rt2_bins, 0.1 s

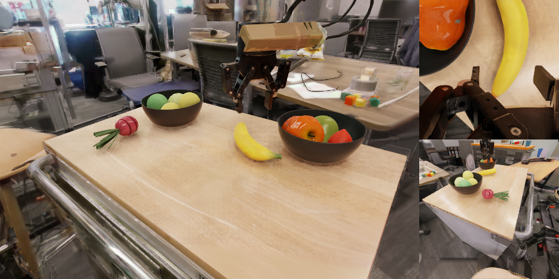R 665 -127 93, 3 2 -100, -80 59 -1, 64. Camera 207 -385 292, 68 57 -47, 63 -78 -3

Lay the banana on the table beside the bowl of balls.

0 127 130 127 128 128 127 69
